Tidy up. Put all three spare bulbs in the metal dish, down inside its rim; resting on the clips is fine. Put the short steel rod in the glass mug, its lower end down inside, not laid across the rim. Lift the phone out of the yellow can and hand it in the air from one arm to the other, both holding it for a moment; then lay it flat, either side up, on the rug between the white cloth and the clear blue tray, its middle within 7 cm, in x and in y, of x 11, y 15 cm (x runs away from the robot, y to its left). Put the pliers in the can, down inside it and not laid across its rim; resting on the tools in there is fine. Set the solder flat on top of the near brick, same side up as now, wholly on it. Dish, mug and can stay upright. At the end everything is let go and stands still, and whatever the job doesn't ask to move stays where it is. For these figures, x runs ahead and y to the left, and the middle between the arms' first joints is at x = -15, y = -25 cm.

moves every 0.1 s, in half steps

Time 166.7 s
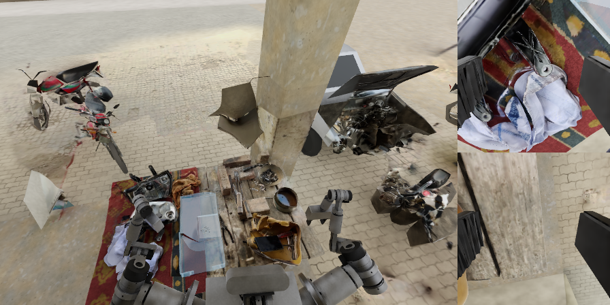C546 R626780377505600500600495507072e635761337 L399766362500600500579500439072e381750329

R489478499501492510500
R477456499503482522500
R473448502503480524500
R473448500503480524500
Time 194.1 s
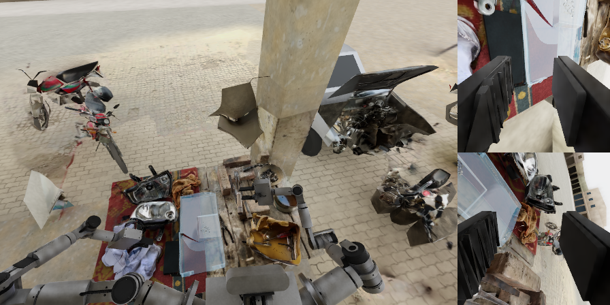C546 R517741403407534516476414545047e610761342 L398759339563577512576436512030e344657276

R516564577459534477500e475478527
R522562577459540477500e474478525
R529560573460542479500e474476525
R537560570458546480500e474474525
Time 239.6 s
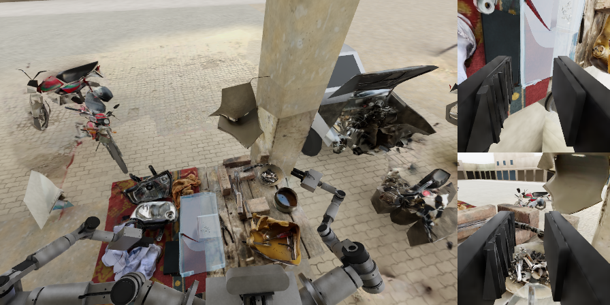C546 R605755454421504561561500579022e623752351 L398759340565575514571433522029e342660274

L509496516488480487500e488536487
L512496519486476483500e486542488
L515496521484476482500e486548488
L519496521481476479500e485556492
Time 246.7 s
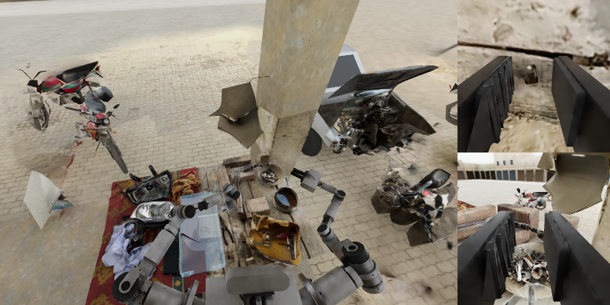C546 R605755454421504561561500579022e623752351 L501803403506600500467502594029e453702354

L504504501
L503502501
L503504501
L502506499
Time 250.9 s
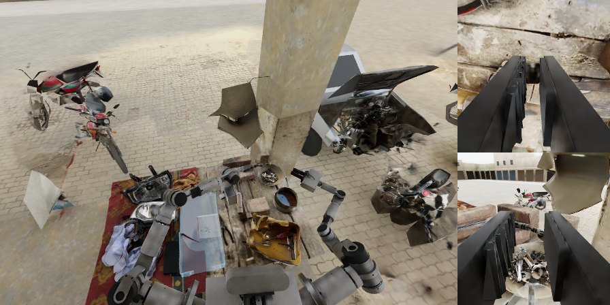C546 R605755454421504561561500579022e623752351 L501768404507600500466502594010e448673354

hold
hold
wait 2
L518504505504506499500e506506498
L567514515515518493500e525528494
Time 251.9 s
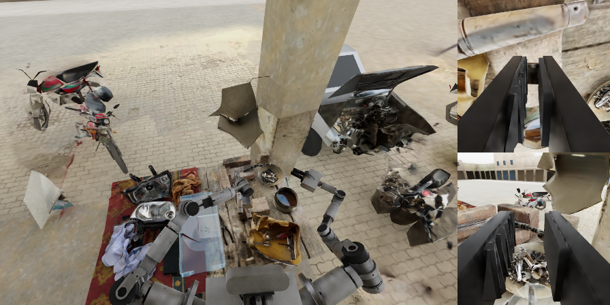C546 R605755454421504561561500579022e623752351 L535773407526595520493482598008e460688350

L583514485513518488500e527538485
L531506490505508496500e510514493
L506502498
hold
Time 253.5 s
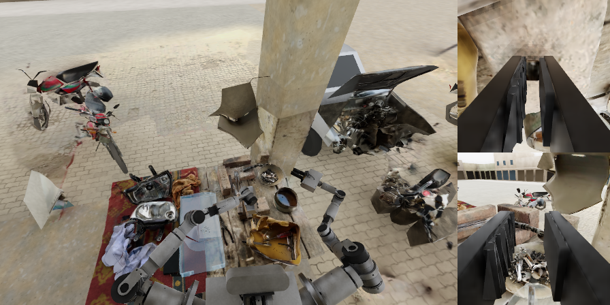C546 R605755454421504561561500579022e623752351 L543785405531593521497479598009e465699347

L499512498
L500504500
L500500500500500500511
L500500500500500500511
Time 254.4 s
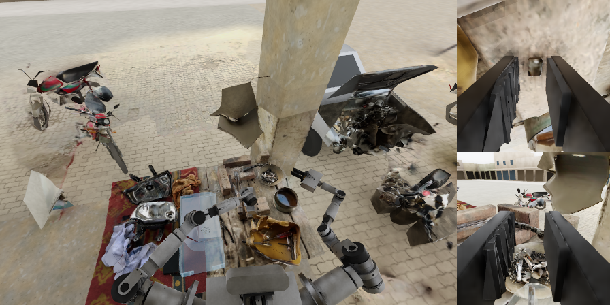C546 R605755454421504561561500579022e623752351 L543786405531593521498479598020e465700347

L497482497
L494460500
L491446497
L490436495e480428510
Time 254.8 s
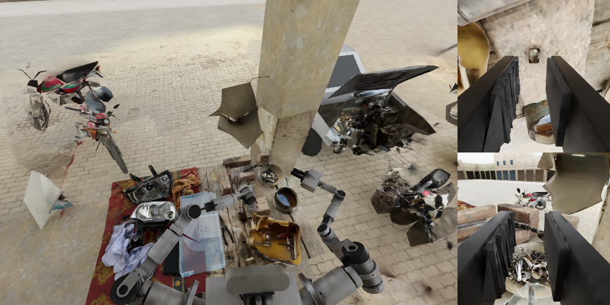C546 R605755454421504561561500579022e623752351 L541778404530593520498479598020e461691350

L490430495e483426505
L489432499
L491438499
L496464499
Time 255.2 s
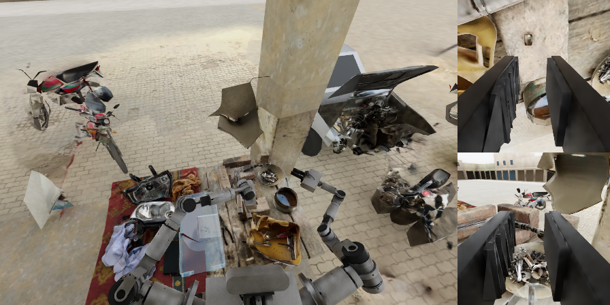C546 R605755454421504561561500579022e623752351 L539765403531593521498478598020e458680351

L500490500
hold
hold
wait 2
L498502492501504504500e500496500
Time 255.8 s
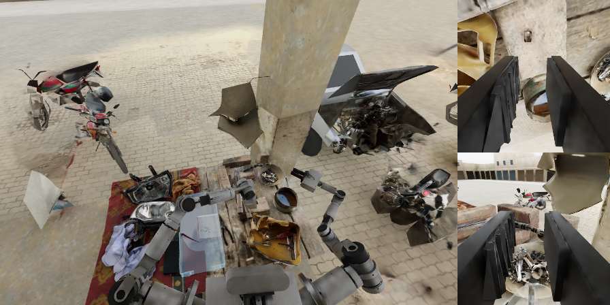C546 R605755454421504561561500579022e623752351 L539764403530593521498478598020e457678350

L495512470504516511500e503490495
L486528442507532521500e508480491
L471538421510544531500e510470486
L453544410510552539500e513464481
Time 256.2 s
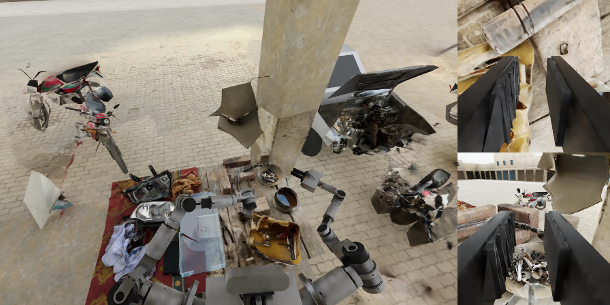C546 R605755454421504561561500579022e623752351 L536770391521596520522476595020e459675349

L433546408509558543500e514462479
L416546413509560543500e512460477
L403540423507556544500e512460477
L401530437506548540500e512466477
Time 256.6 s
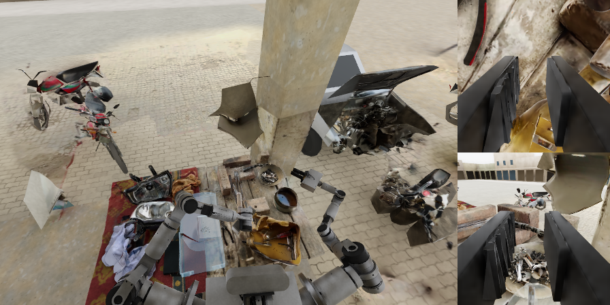C546 R605755454421504561561500579022e623752351 L516781370495597522570487570020e462667344

L407522450502542535500e509470481
L422512466503532529500e507478483
L455506483501518516500e505488490
L484502495500508506500e503496495
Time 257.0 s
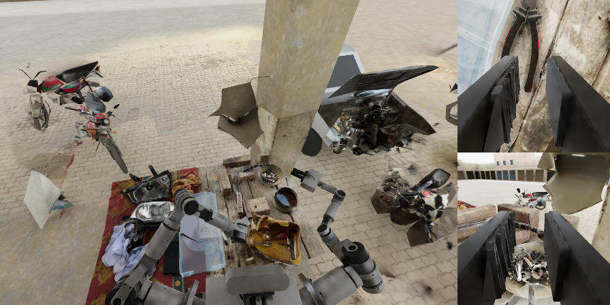C546 R605755454421504561561500579022e623752351 L502783364484595526584500554020e463663341

hold
hold
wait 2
L494536514e505524509
L480602536500502500500e513568521
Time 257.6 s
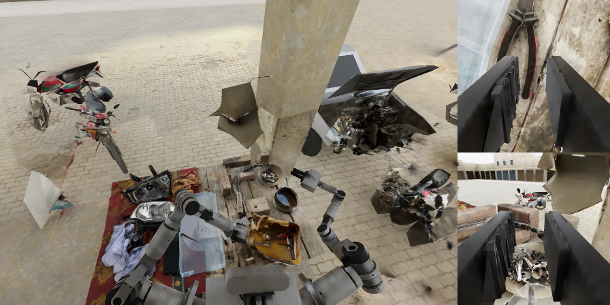C546 R605755454421504561561500579022e623752351 L501789367484595526585499553020e464665342

L473616534500504500500e515578521
L481560512e507540510
L492512500
hold
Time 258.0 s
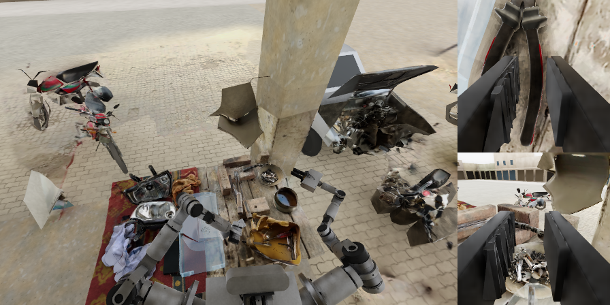C546 R605755454421504561561500579022e623752351 L498801370484595526585499552020e465674344

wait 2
L501502502
L503504501
L502504499
L503504501e491516511
L503504501e488518514
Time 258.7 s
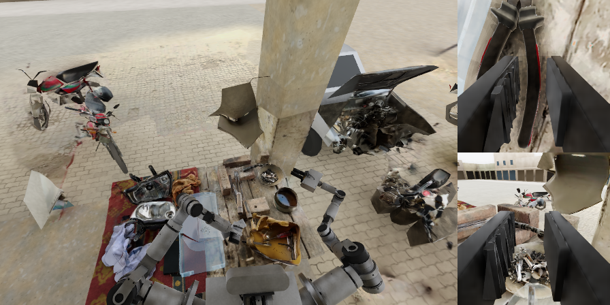C546 R605755454421504561561500579022e623752351 L499801370484595527586500552020e465675345

L502506499
L500506500
L501506502
L500500500
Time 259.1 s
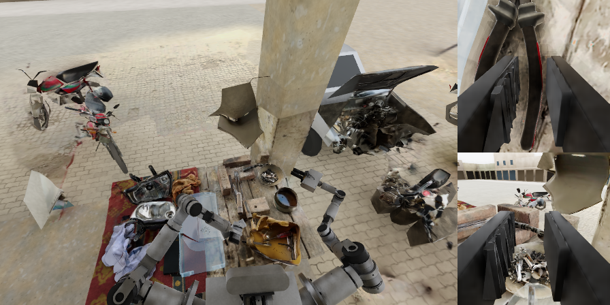C546 R605755454421504561561500579022e623752351 L499802370484595527585499552020e464677346

L500500500
hold
hold
L500500500500500500493
L500500500500500500493
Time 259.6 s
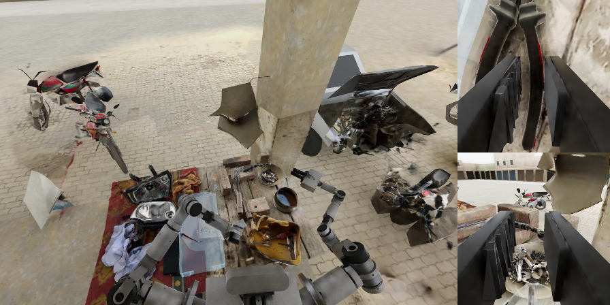C546 R605755454421504561561500579022e623752351 L499802370484595527585499552018e464677346

L500500500500500500489
L500500500500500500493
L500500500500500500493
L509484501500500500493
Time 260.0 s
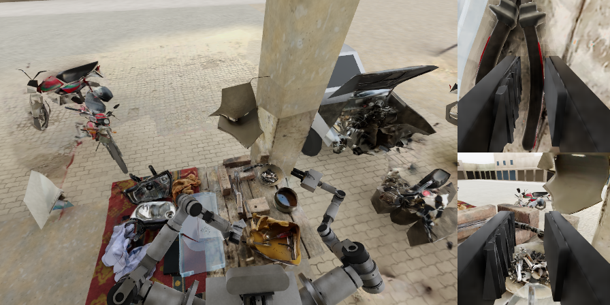C546 R605755454421504561561500579022e623752351 L499802370484595526585500552017e464676346

L520468504
L522454504
L520446502
L516438503e480474504
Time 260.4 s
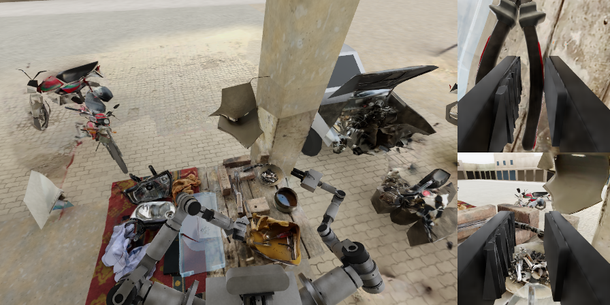C546 R605755454421504561561500579022e623752351 L502794371484595526585500552017e464673345

L514434504e478472505
L513432502
L513426502
L513424502
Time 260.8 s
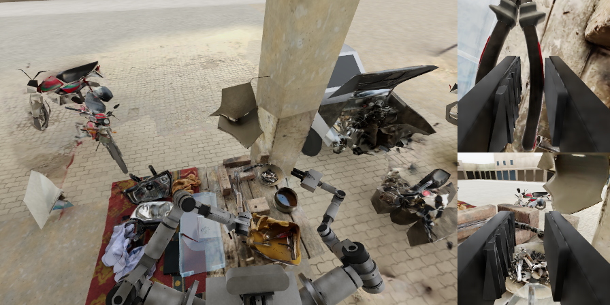C546 R605755454421504561561500579022e623752351 L505779371484595526585500552017e460666345

L514420504
L514418504
L515418502
L511450503
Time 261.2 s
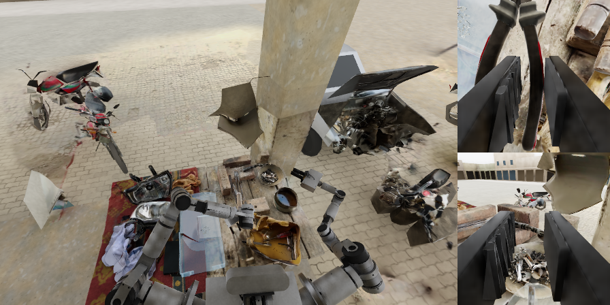C546 R605755454421504561561500579022e623752351 L507762372484595526585500552017e457658343

L505486503
hold
hold
hold
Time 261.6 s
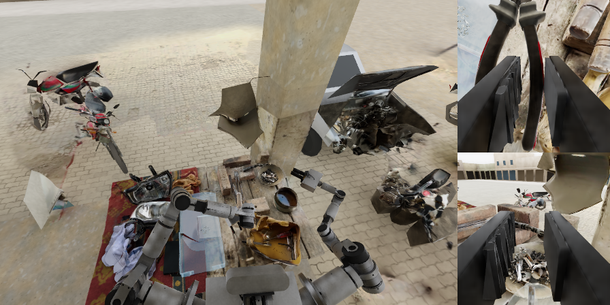C546 R605755454421504561561500579022e623752351 L508760372485595526585499552017e457657342

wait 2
L502500499500502500490e500500500
L508502498498508501490e503502501
L515506495498516501490e503508501
L525508492496524501490e505510503
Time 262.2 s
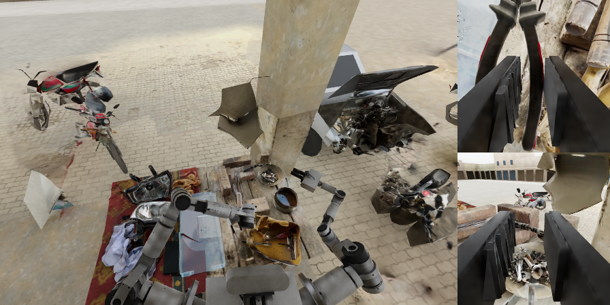C546 R605755454421504561561500579022e623752351 L509760372486595527588500547017e457658342

L530510489494530502490e508514504
L538512486494536500490e506516505
L543514482494542500490e508520506
L547514481494546500490e510522505
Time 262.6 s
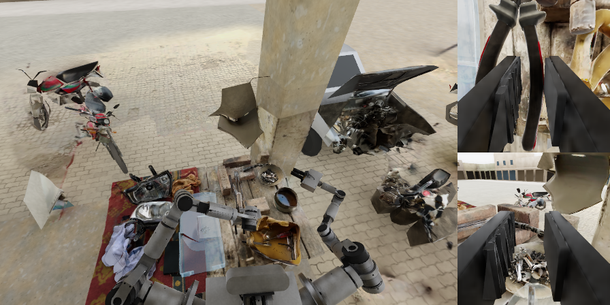C546 R605755454421504561561500579022e623752351 L518763369494596526599502516017e459662343

L548516479494548500490e510524505
L552516478494552500490e510526505
L555514474496554499490e512528505
L556514472495556497490e512530505
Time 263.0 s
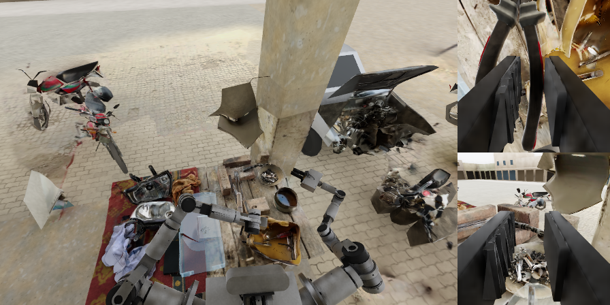C546 R605755454421504561561500579022e623752351 L530766364504597522597502475017e461667345

L556512470497556497490e511530503
L556510472499554496490e511530503
L554510471499554498490e513530502
L552510471501552496490e511530501
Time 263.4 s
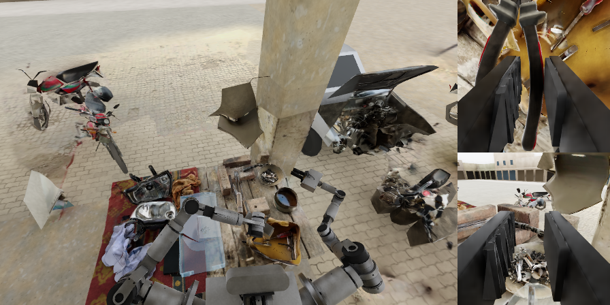C546 R605755454421504561561500579022e623752351 L542768359515597518578499437017e463674345

L549508470501550496490e509528501
L546506473503548495490e509528501
L542504474503544495490e506524500
L537502478503538495490e506522500
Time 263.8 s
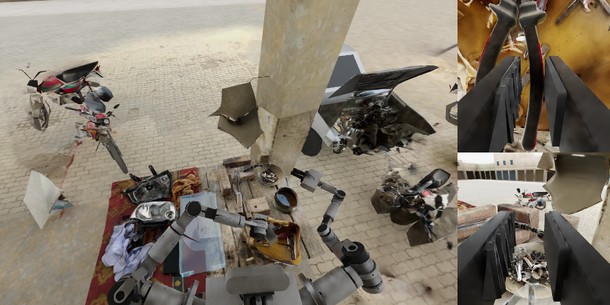C546 R605755454421504561561500579022e623752351 L551769354524596513551499414017e465679345

L533502479503534495490e506520500
L526504483503528495490e504516501
L523502487503522495490e504514499
L516500491501516497490e504510499
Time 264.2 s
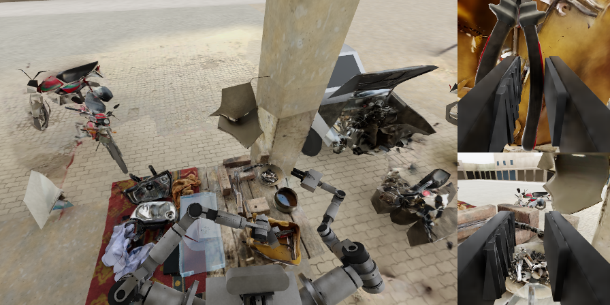C546 R605755454421504561561500579022e623752351 L557769351530595510534499406017e466682345

L508500493500508500490e502506499
Le500502500
hold
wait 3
L500512500
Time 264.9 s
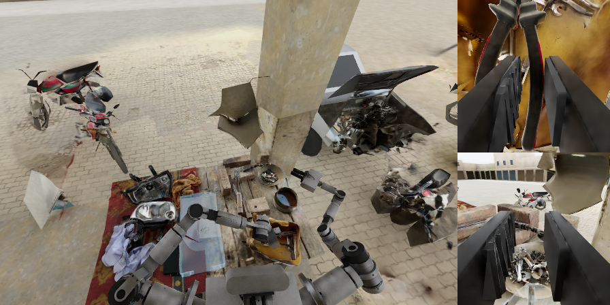C546 R605755454421504561561500579022e623752351 L557769350530595509532499405017e466683345

L500524500
L498518501
L498518501
L501524502
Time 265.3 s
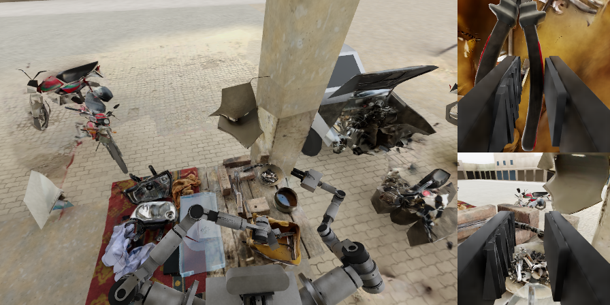C546 R605755454421504561561500579022e623752351 L558773350530595509531499405017e467685345

L500518500
L498518501
L501524502502502499490
L500518500
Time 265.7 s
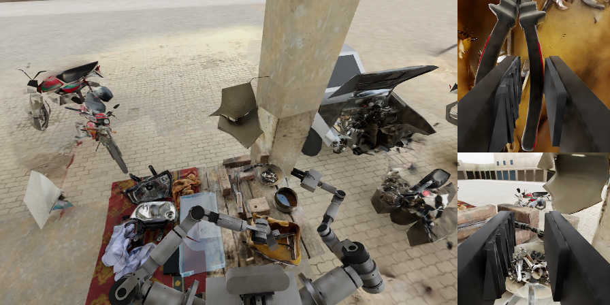C546 R605755454421504561561500579022e623752351 L558778351530595509530500405017e467688345

L497518499
L500524500
L498518501e503500497
L500518500e503500497
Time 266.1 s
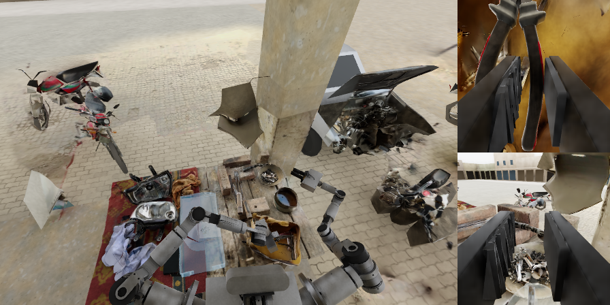C546 R605755454421504561561500579022e623752351 L557782350530595509530500405017e468689345

L499524504
L498518501
L498520501
L500524500
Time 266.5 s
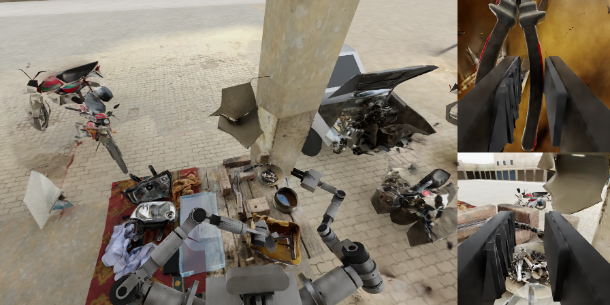C546 R605755454421504561561500579022e623752351 L558786351531595510530500405017e468691344

L500518500
L500518500
L500524500
L498518501
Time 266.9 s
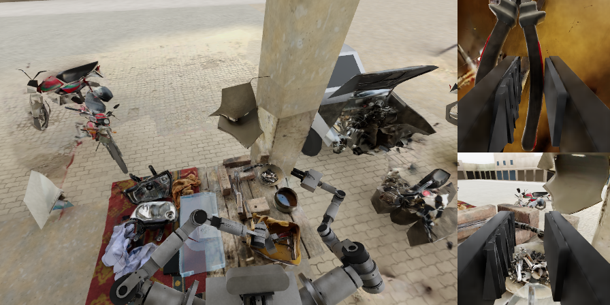C546 R605755454421504561561500579022e623752351 L557791351530595509530500405017e469694344

L500518500
L500526500
L498520501
L497506499500500500514
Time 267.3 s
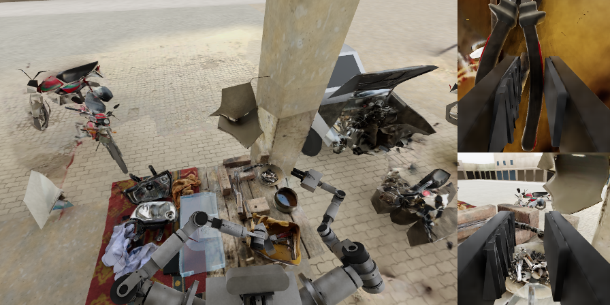C546 R605755454421504561561500579022e623752351 L557795351530595509531500405017e469697344

L500500500499500498511
hold
hold
hold
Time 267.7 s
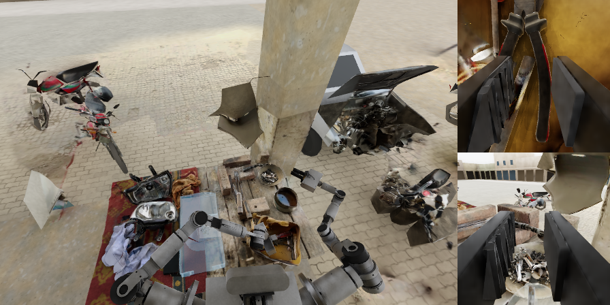C546 R605755454421504561561500579022e623752351 L558794351531595510530500405029e469696344

hold
L496488499
L491476497
L490450495
L489430497
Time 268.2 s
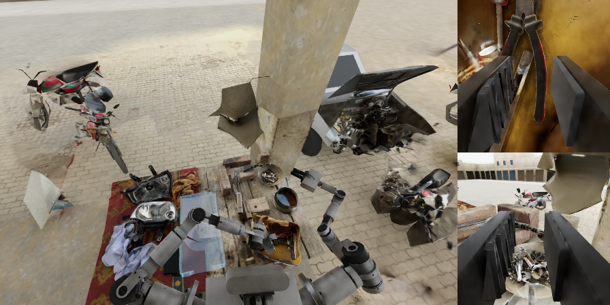C546 R605755454421504561561500579022e623752351 L556789350531595509530499405029e467692346

L489414497
L487408498
L489410497
L489414497
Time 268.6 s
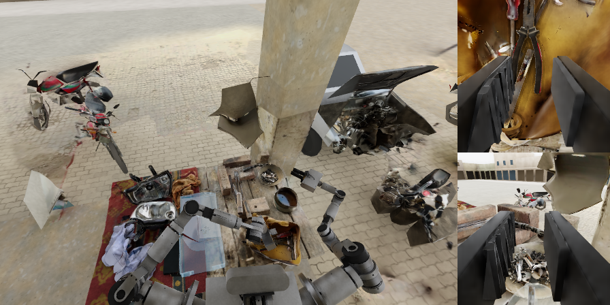C546 R605755454421504561561500579022e623752351 L553770349531595509530499405029e462680348

L496454499
L500486500
hold
hold
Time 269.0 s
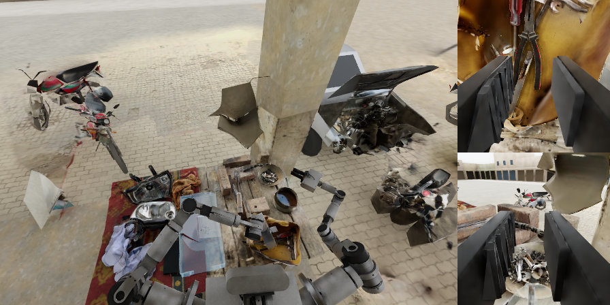C546 R605755454421504561561500579022e623752351 L553764349532594509530499405029e460677348

hold
hold
hold
hold
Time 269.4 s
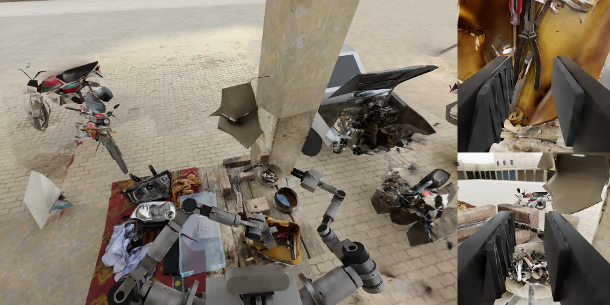C546 R605755454421504561561500579022e623752351 L553764349532594509530499405029e460677348

hold
hold
hold
hold
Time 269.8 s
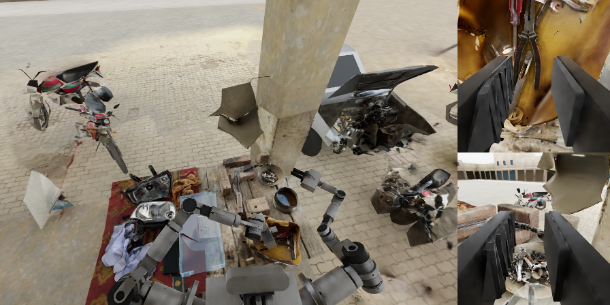C546 R605755454421504561561500579022e623752351 L553764349532594509530499405029e460677348

hold
hold
hold
hold
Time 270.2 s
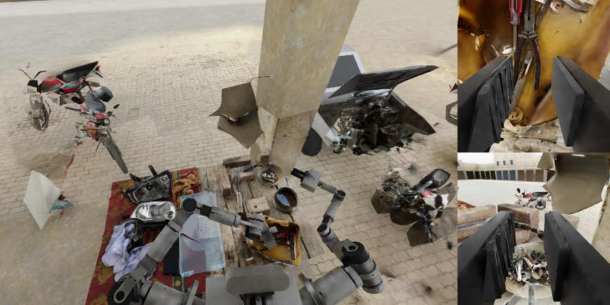C546 R605755454421504561561500579022e623752351 L553764349532594509530499405029e460677348

done
